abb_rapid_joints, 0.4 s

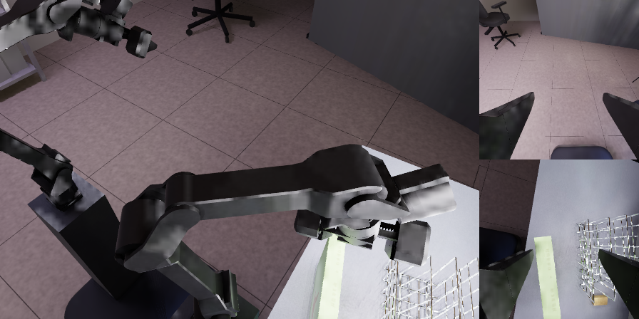R joints -48 72 75 -72 -13 -60, 204 -420 214, 40 -10 -91, 20 -96 20, 86. L joints 0 69 75 -43 1 0, 352 245 296, 79 -1 -61, -2 -100 0, 86. Camera -129 -412 721, 53 39 -75, 59 -81 0
T_ROB_R: MoveAbsJ [-48.3,72.1,74.7,-72.2,-13.4,-59.9], vmax, fine, tool0;
T_ROB_R: g_MoveTo 85.6;
T_ROB_L: MoveAbsJ [-0.3,68.7,74.6,-43.4,0.5,0.5], vmax, fine, tool0;
T_ROB_L: g_MoveTo 86.0;

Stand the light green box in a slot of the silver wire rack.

T_ROB_R: MoveAbsJ [-66.5,73.9,75.7,-82.8,-18.2,-81.8], vmax, fine, tool0;
